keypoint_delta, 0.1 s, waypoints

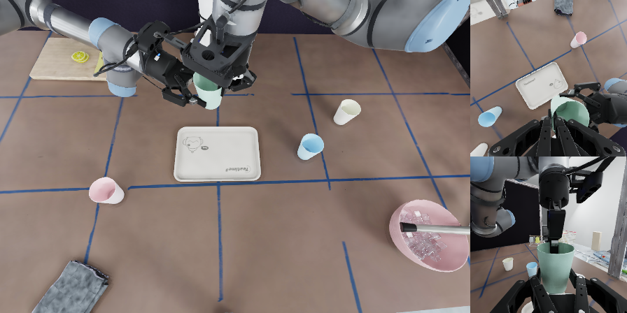R -44 418 359, 87 18 -45, -46 0 -89, 63. L -12 378 341, -13 99 9, -88 -15 45, 7. Camera 704, 4 91 41, 100 -5 0

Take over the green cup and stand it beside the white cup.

R500500500512499522488501478 L500500502506502493495499499
